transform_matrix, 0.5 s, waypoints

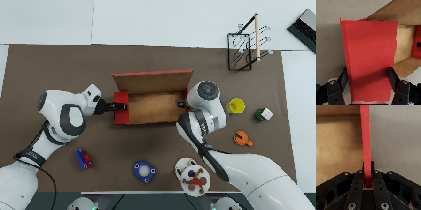R 577 -168 39, 0 -1 -100, 4 -100 1, 10. L 556 180 81, 4 -58 -81, 4 -81 58, 75. Camera 458 11 882, 15 -2 -99, 1 -100 2
right matrix: 0.999 0.037 -0.003 0.577 0.037 -0.999 -0.005 -0.168 -0.004 0.005 -1.000 0.039; gripper: 0.010
left matrix: 0.999 0.037 0.038 0.556 0.052 -0.813 -0.581 0.180 0.009 0.582 -0.813 0.081; gripper: 0.075

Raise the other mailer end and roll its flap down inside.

right matrix: 0.999 0.038 0.000 0.576 0.038 -0.999 -0.003 -0.168 0.000 0.003 -1.000 0.034; gripper: 0.000
left matrix: 0.997 0.064 0.045 0.560 0.078 -0.804 -0.590 0.161 -0.001 0.592 -0.806 0.074; gripper: 0.074
